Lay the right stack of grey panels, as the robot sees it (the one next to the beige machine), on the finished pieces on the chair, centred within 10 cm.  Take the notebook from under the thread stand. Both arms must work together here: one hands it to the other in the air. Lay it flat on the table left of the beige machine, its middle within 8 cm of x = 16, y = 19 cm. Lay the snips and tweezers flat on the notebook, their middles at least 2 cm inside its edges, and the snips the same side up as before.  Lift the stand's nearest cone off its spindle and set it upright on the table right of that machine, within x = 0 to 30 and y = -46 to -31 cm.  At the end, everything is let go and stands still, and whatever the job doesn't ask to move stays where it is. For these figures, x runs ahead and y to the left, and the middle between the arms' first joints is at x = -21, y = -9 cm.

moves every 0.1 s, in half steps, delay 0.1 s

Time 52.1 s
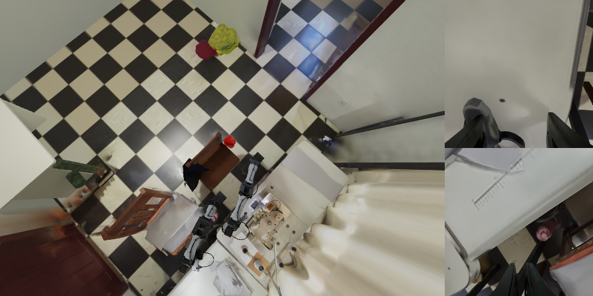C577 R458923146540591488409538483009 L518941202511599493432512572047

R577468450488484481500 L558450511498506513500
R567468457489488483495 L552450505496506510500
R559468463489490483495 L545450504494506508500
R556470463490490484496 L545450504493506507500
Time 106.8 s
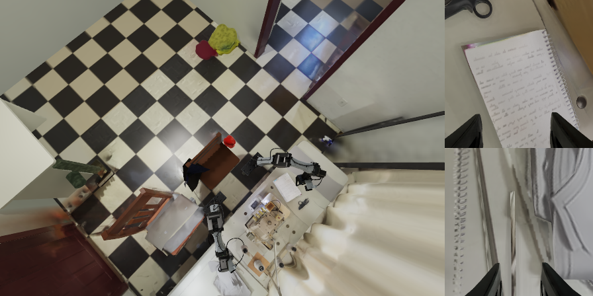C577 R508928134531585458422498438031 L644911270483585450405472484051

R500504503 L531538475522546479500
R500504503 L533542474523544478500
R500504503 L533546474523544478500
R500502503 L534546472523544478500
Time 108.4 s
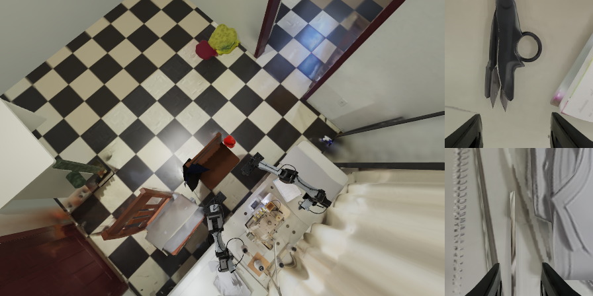C577 R508928134531585458422498438031 L661927243503599487423510563051

L507536493514514495500
L503536492514512495500
L503536492514512495500
L504534493514512495500
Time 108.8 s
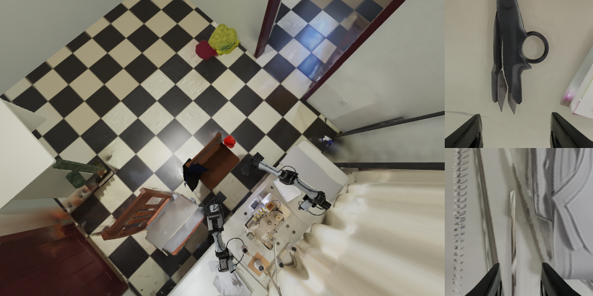C577 R508929134531586459422498438031 L662928241505599490428511569051

L504534493513510496500
L504534499511506497500
L503530503510504499500
L501528507508500500500
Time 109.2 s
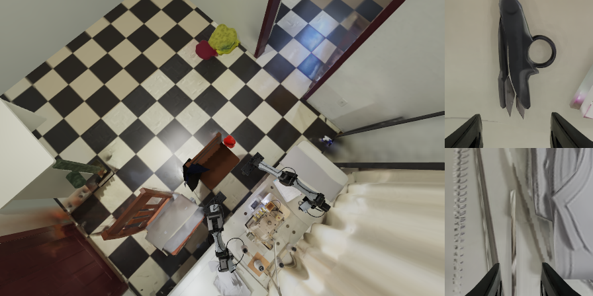C577 R508929134531586459422498438031 L663929239508599492432511573051

L501528507510500502500
L498528507508500503500
L500528506507500502500
L497524506507500502500
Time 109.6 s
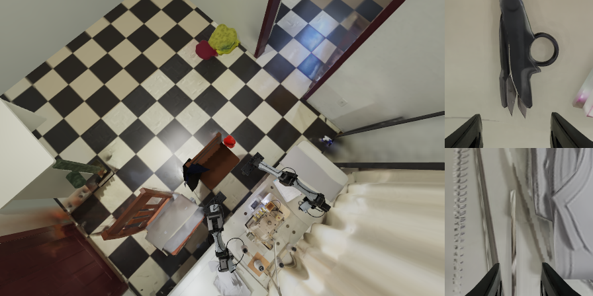C577 R508929134531586459422498438031 L663930239508599493433511573051

L496520507506500503500
L494518506
L494516506
L497508503
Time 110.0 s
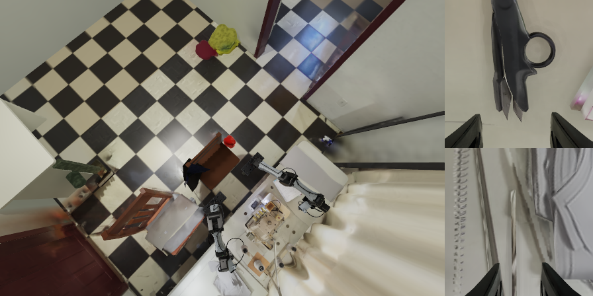C577 R508929134531586459422498438031 L663932240507600495433508574051

L501502499
hold
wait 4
R500526506504500501500 L509516497506492494500
R500550508507500502500 L517536495511486492500
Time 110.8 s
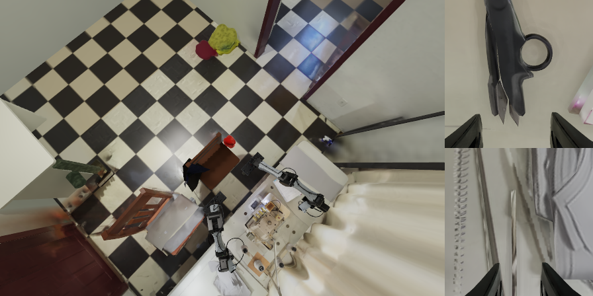C577 R508929134531586459422498438031 L663933240507600496433508574051

R501566510511500503500 L516542496511486492500
R501570513511500503500 L514534497509488492500
R503552506507500502500 L514514500504490493500
R503538503 L507510504504492496500
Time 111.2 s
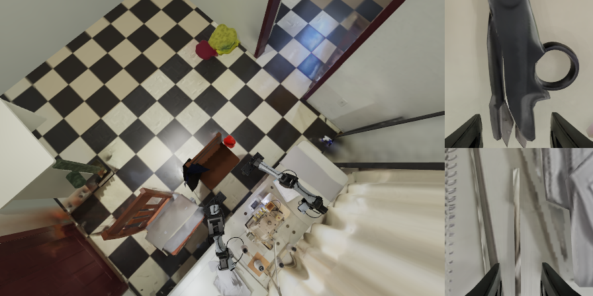C577 R508939136530588463422501438031 L665940238510599501431506572051

R504528499 L506518503501494499500
R504526499 L506518500
R504522501 L499514504
R503520506 L497510506
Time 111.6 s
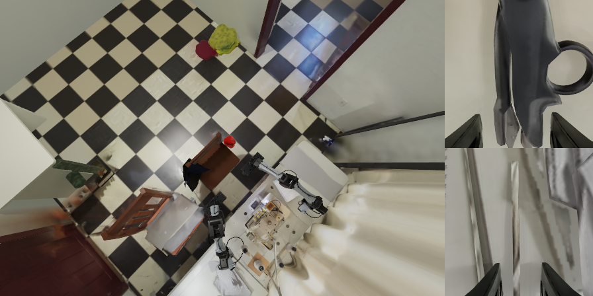C577 R508942135531587462422501438031 L666942238512599501430508571051

R501520510504500501495 L497506506501496501495
R501520510504500501495 L497506506501496501495
R500520508506500503490 L496506504501496501490
R498520510506500503490 L497506506501496501490
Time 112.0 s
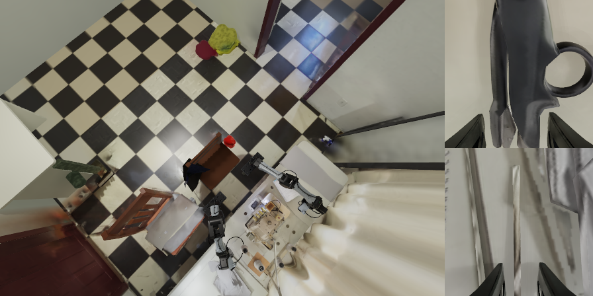C577 R509942135532587462422501437025 L666943238512599502430507571045

R498520510506500503490 L496506504501496501490
R496520510504502504490 L496506504501496501490
R496520510506502506492 L497506503501496501490
R493520510507502504494 L499504501500498500490
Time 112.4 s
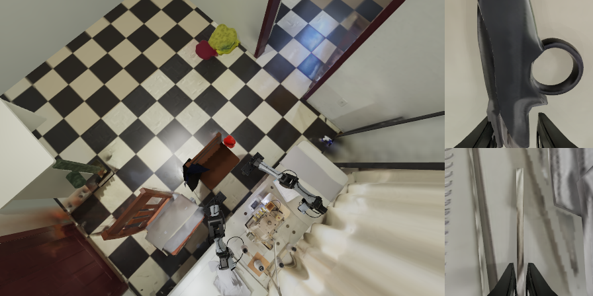C577 R509942135533586462423501437009 L666943239512599502429507570030

R491520508506502506495 L499504501500498500490
R489518508506502506495 L497504500501500501490
R489518508506504506500 L499504501501500501495
R489520508506504506500 L499504499501500501495
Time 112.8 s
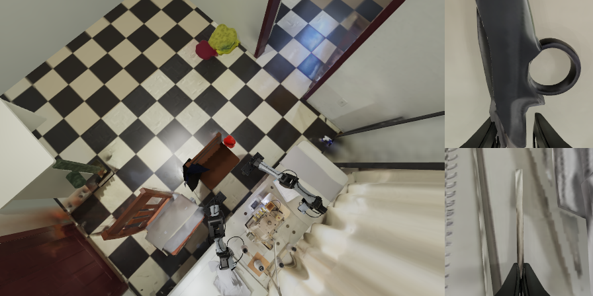C577 R510942135533586462423502436004 L666943239512599502429507570027

R489520508506504506500 L500504500501500501495
R489518508506502506505 L500504500500500500505
R489518508506502506500 L501504499
R489518508506502506500 L499504501
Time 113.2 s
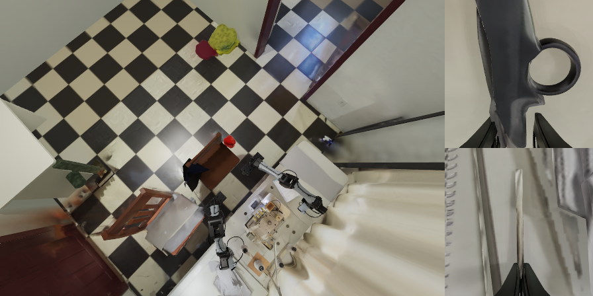C577 R510942135533586462423502436004 L666943239512599502429507570028

R490518507506504506500 L497504500
R490518507506504506500 L497504500
R490518507506504506500 L499504501
R490518507506502506500 L497504500
R490518507506502506500 L499504501
R489510505504502504500 L497490503
R489502505504504504500 L496476504
R489494505504504504500 L490460510
R489484505504504504500 L486442514
R489476505503502506500 L476424524
R490466501 L468408531
R489454497 L460408539494502494500
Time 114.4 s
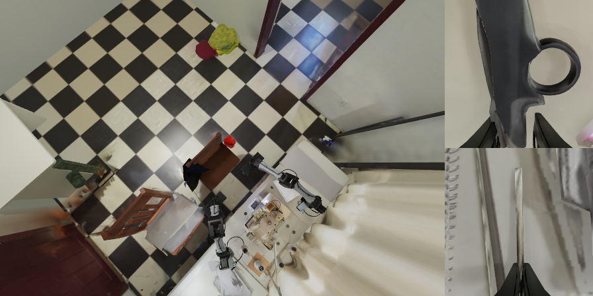C577 R509942137532588465423503436005 L662943242508599506428502570028

R489444491494502503500 L455410546490504490500
R490442484490502501500 L471416534490504487500
R492432474484502501500 L467424535489508489500
R492424472482502501500 L467438538490508490500
